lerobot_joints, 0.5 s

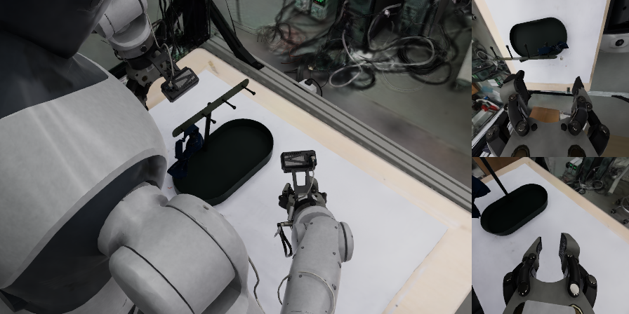R joints -75 -58 57 -85 -65 -20 14, 451 -99 131, 58 64 -50, 74 -67 0, 35. L joints 36 -29 -30 -123 36 -41 -70, 343 190 288, 17 -21 -96, -97 12 -20, 84. Camera -183 -491 1186, 45 41 -79, 67 -74 0
{"right_j1.pos": -75.0, "right_j2.pos": -57.6, "right_j3.pos": 56.5, "right_j4.pos": -85.2, "right_j5.pos": -65.0, "right_j6.pos": -20.4, "right_j7.pos": 14.0, "right_grip.pos": 29, "left_j1.pos": 35.5, "left_j2.pos": -28.8, "left_j3.pos": -30.2, "left_j4.pos": -123.0, "left_j5.pos": 36.1, "left_j6.pos": -41.3, "left_j7.pos": -70.1, "left_grip.pos": 70}

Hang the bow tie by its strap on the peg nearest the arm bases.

{"done": true}
